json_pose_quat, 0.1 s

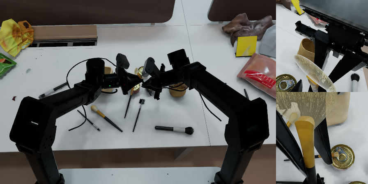R 388 -23 124, 8 80 -60, 95 -23 -19, 7. L 400 -3 154, 18 -96 -20, -88 -25 40, 18. Camera -10 7 849, 45 0 -89, -1 -100 0
{"right": {"position": [0.388, -0.023, 0.124], "rotation": [0.337, -0.729, -0.519, -0.294], "gripper": 0.007}, "left": {"position": [0.400, -0.003, 0.154], "rotation": [0.496, 0.686, -0.360, 0.393], "gripper": 0.018}}

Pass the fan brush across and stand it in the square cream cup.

{"right": {"position": [0.388, -0.023, 0.125], "rotation": [0.337, -0.728, -0.519, -0.295], "gripper": 0.000}, "left": {"position": [0.400, -0.004, 0.157], "rotation": [0.499, 0.681, -0.362, 0.394], "gripper": 0.000}}
